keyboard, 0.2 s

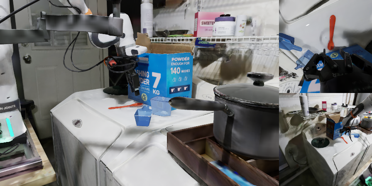R -19 240 987, 19 98 5, -28 1 96, 59. Camera 307, 0 24 97, 100 0 0

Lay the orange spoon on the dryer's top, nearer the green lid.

> x1
